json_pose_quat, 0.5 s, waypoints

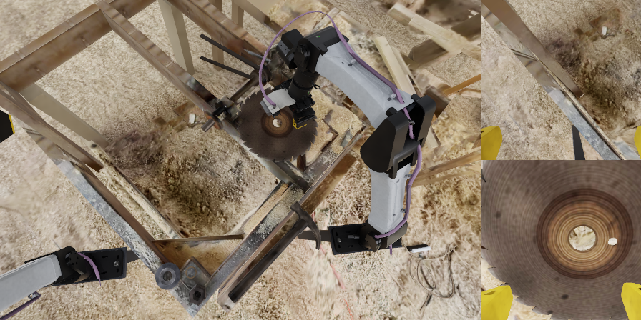R 383 -205 89, -12 6 -99, 93 36 -9, 79. L 282 453 304, 47 3 -88, 2 -100 -2, 94. Camera 55 6 722, 29 -8 -96, -10 -99 5
{"right": {"position": [0.383, -0.205, 0.089], "rotation": [0.068, -0.564, -0.823, 0.009], "gripper": 0.079}, "left": {"position": [0.282, 0.453, 0.304], "rotation": [0.012, -0.970, -0.007, -0.242], "gripper": 0.094}}

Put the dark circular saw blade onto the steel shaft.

{"right": {"position": [0.364, -0.211, 0.061], "rotation": [0.091, -0.497, -0.861, 0.059], "gripper": 0.078}}
